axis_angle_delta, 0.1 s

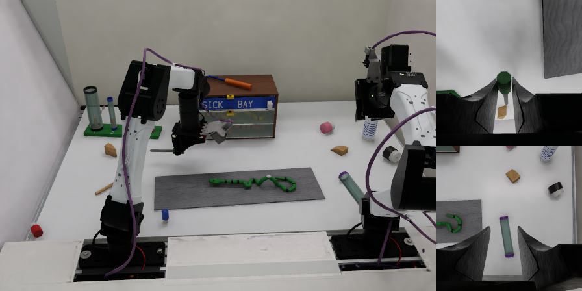R 241 -322 239, 81 1 -59, 1 -100 -1, 39. L 379 173 54, -1 -2 -100, -97 22 0, 18. Camera -765 120 822, 83 -5 -55, -5 -100 0

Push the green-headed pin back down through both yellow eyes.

right gripper: 4.0
left position: 0.7 -0.9 6.3; rotation: -0.54 -0.54 0.64 9.9; gripper: 0.0
